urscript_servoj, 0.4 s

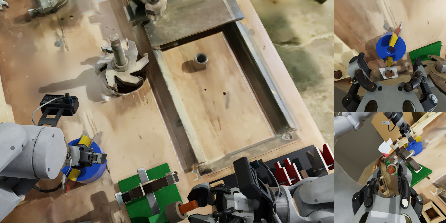R joints 2 -26 -52 -132 -12 -9 -35, 225 -11 154, 29 96 -2, 78 -25 -58, 45. L joints -9 -37 10 -109 -5 34 -67, 405 200 102, 14 -6 -99, -35 -94 0, 119. Camera 223 42 798, 30 -9 -95, -29 -96 0
servoj([0.0284, -0.4497, -0.9044, -2.3101, -0.2181, -0.1614, -0.6031]) # right
rq_move(159) # right
servoj([-0.1507, -0.6425, 0.1812, -1.9078, -0.0938, 0.5966, -1.1641]) # left
rq_move(2) # left

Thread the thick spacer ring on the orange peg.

servoj([0.2629, -0.2461, -0.9057, -2.3543, -0.0835, -0.2227, -0.3258]) # right
rq_move(157) # right
rq_move(1) # left
